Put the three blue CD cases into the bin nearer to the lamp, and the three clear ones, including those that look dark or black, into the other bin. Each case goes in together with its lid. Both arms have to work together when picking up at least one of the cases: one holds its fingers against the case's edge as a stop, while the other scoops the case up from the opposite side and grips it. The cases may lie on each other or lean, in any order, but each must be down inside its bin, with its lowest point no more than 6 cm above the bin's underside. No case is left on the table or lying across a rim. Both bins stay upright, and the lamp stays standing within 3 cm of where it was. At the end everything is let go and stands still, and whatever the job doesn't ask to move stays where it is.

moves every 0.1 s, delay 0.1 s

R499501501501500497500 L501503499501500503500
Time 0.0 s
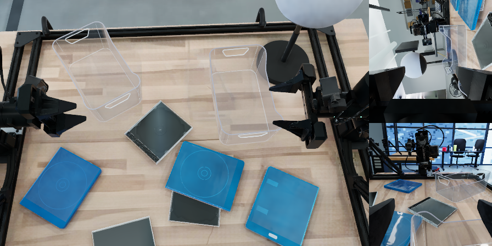C566 R544656330400503502502501600080 L440655326600506505493599512080

R497502502503501494500 L503505498502500507500
R493504506506502487500 L507511496505501515500
R490506507508501481500 L510516495508502522500
R483509512510501475500 L514521493512504528495
R478511513511499472500 L517524491514505531495
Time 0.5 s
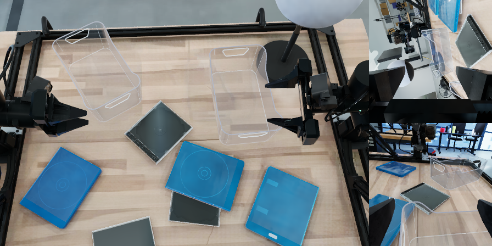C566 R541658332403523505504492600080 L443661324595530504470593520079

R472512514510497470500 L519525491517506531493
R469513515509495470500 L520527491519506531500
R465515516507492471495 L521529491521507530494
R463516516505490471495 L521528490522509529500
R460519516503487473494 L521529491523511528500
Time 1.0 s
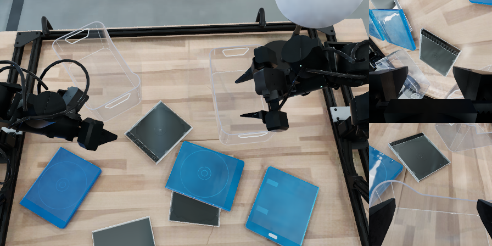C566 R527665340427568506486477596078 L453675320565575511430553548070

R458521517501484475500 L522529491523512527500
R457526516499481478500 L519528493520511522500
R457528515498479480500 L517526494517510518500
R457530515496478485500 L511521497511507511500
R457530514495477489500 L507515498506504506500
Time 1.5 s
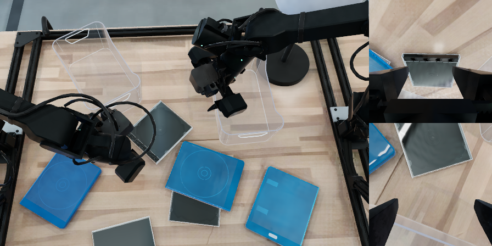C566 R506678347461591488450490586074 L461689317534589529430503572069

R463528511495481494500 L502508499
R470526509496484497500 L502501499
R482520505497490499500
R490515503498495500500
R496508501
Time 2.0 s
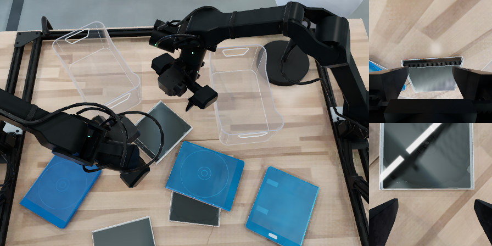C566 R491691351475593473428501569074 L463692317531590531432498573069

R498503500
hold
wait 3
R500507502 L501509500499499499500
R500513504500499501500 L504518500
R500518503 L503521500
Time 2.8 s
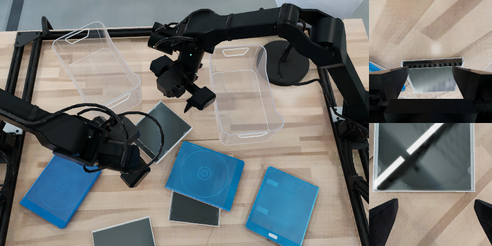C566 R491693351474593472428501569074 L463693317532590531432499573069

R500520501 L501520500
R500515500 L499515500
R500510499 L499510500
R498504497 L504504503
R495501494 L507502507
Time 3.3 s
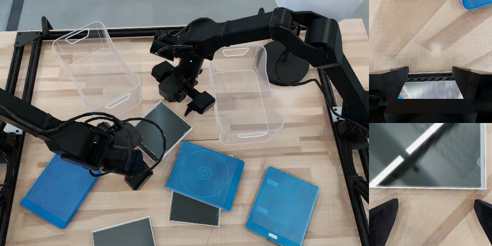C566 R491701352474592472427500568074 L463701317532589531431499572069

R495500495 L509500508
R497500497 L508500508
L504497504502503500500
L502494502505505499500
R499500498 L501489502514506498500
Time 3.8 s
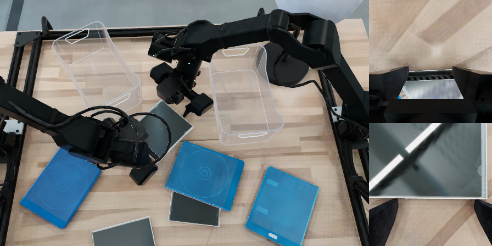C566 R490701352474593472427500569074 L466702320532590531433498574068

R499499498 L501486503522505496500
R499499498 L503486505527496500500
R499499498 L505489507529487503500
R499499498 L505490508526480506500
L502493508523477509500
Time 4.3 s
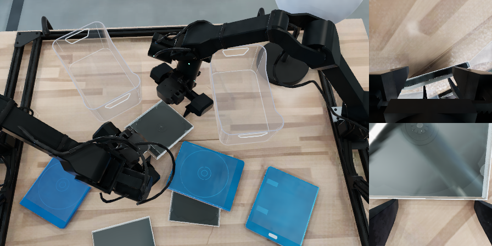C566 R490702352475593473427501569074 L467696322526571565431467564068

L496495501516482510500
L489496495512490510500
L496490496508504516500
R501501503 L503482502507514523500
L514479508507524532500
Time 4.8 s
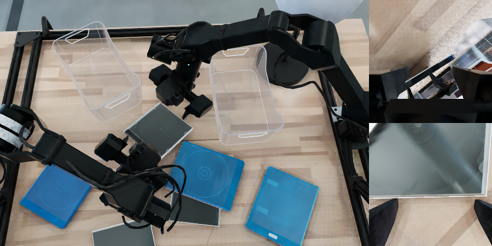C566 R489701350474592471427501568074 L466692322502555583433438542068

L520481509507529538500
L523486508508531541486
L523489506509531540486
L518495503509526532472
L513500501508521526479
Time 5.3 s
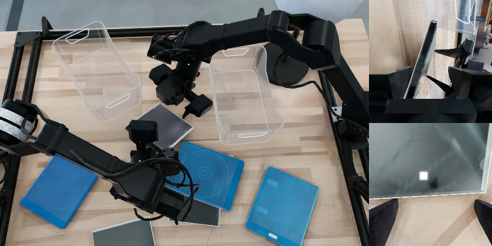C566 R489701351474592472427500568074 L476685326509551586510414550051

L506504499505513516463
L502504498503509510473
L499502499501504504474
L499500500501502501488
R503495503 L500494500500500501490
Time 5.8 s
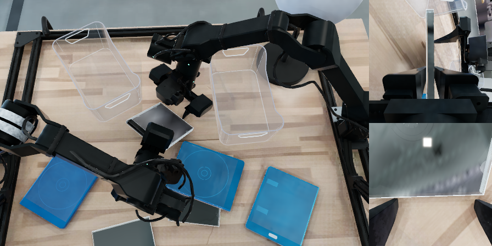C566 R489701351474592472427500568074 L478686326515548586537416540011

R506492507 L499490500500500501490
R509483509 L499480500500500500490
R511477510 L499474500
R507484506 L500482500
R502495502 L500493500
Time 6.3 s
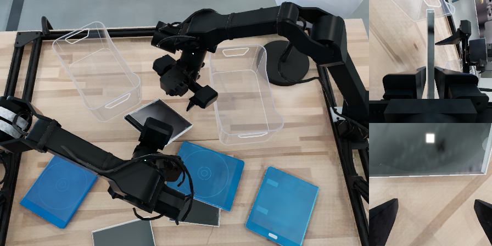C566 R492694354474592472427501568074 L478679326514548587538417540010

hold
hold
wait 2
R502495497500502499500
R503488496500504499500
R507479484499512497500
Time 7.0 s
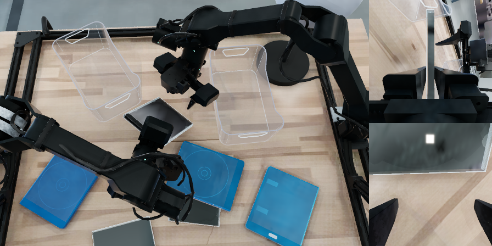C566 R493692354474592472428501569074 L478678326514548586538417540010

R512475473498519494500
R519472459498525494500 L499492500500501501490
R524470450499527496500 L499483501501503501490
R527472443503522500495 L493467505505510504490
R528474439507515504495 L487455510510516508490
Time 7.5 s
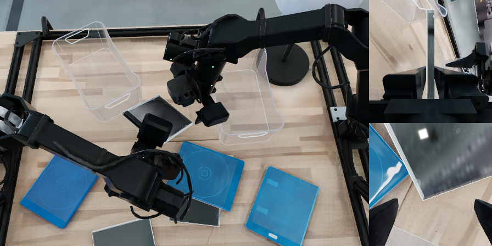C566 R502679336472594482458505590073 L477673326516548586540417538010

R531485438510509505495 L472455525507513507490
R532494439511507506500 L461460537502507503490
R535507442508512505500 L452472546493499496490
R537514446505519506500 L450481547487495491490
R537521457498527506500 L446490547484495491490
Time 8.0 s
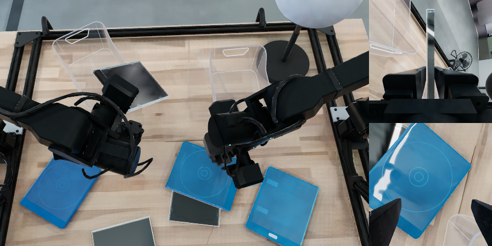C566 R519675306462592504476486596068 L460653341526547584547418532010

R535524466492532506500 L446494545485497492490
R527524478489530505500 L446502541491505502490
R522522484490526505500 L446507537496512511490
R513516492494516503500 L466517528501515515490
R507512495496508502500 L485523522502513513490
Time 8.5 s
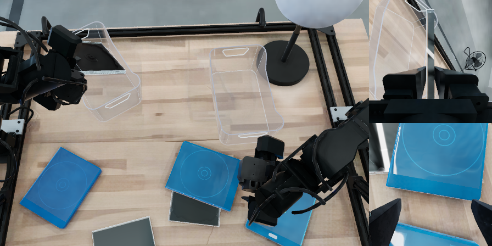C566 R533686293457590513524497597068 L433653361529562573551426543010

R502507499498503501500 L506531516499507511490
R500503500 L517534514495502512490
L518532510493500511490
L513529508494500510490
L510524506496500508490
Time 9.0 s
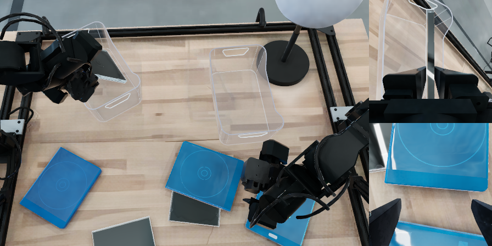C566 R535688292457589513528500596068 L435668368521572566568441544010

L508520505496500506490
L505515503497500504490
L503511502498500504490
L505502503499500503524
L508495505499500502524
